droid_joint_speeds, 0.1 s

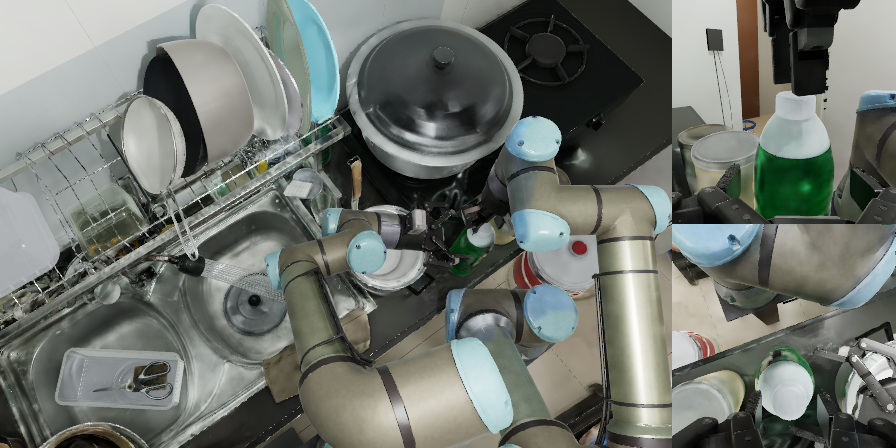R joints 55 -134 124 -76 -92 -13, 212 -241 269, -7 2 -100, 35 94 0, 48. L joints -108 -99 -122 -96 22 320, 222 -224 189, -55 -79 -25, -82 57 0, 88. Camera 75 230 1264, 29 -20 -93, -57 -82 0

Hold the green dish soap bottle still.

[0.00, 0.00, 0.02, -0.02, 0.00, 0.00, 0.46, -0.05, -0.01, -0.04, 0.13, -0.03, -0.09, 0.00]
